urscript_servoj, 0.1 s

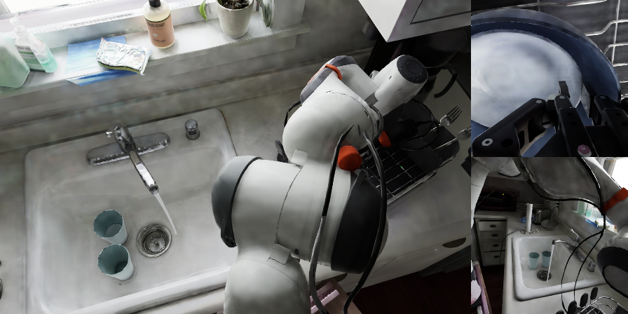R joints -26 25 -36 -109 36 133 -72, 359 -548 121, 23 -3 -97, 17 99 1, 20. Camera 53 27 993, 41 -27 -87, -55 -83 0
servoj([-0.4555, 0.4346, -0.6365, -1.9030, 0.6259, 2.3155, -1.2595])
rq_move(197)

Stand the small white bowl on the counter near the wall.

servoj([-0.4473, 0.4361, -0.6400, -1.9106, 0.6107, 2.3275, -1.2443])
rq_move(198)
